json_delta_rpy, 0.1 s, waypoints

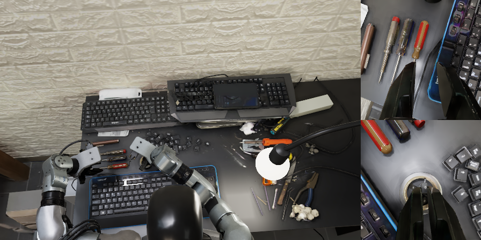R 324 127 41, 28 47 -84, 86 -51 0, 5. L 276 276 97, 25 -48 -84, -94 -34 -8, 22. Camera -49 -10 1014, 48 1 -88, -2 -100 -2

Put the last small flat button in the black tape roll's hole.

{"right": {"position": {"x": -2.2, "y": 2.6, "z": -0.9}, "rotation": {"roll": 0.1, "pitch": 0.6, "yaw": 0.6}, "grip": 0.00}, "left": {"position": {"x": 0.3, "y": -0.1, "z": 0.5}, "rotation": {"roll": 0.4, "pitch": 0.0, "yaw": -0.2}}}
